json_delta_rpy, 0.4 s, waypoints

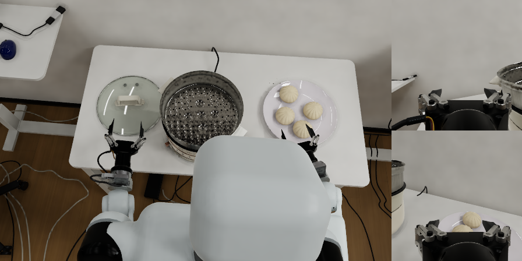R 484 -298 142, 93 22 -29, 27 -96 12, 90. L 427 294 229, 100 5 -5, 4 -98 -19, 90. Camera -49 31 1309, 39 2 -92, 7 -100 0

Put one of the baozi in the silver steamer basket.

{"right": {"position": {"x": 46.7, "y": -7.5, "z": -29.1}, "rotation": {"roll": -3.3, "pitch": 25.3, "yaw": 0.3}}}
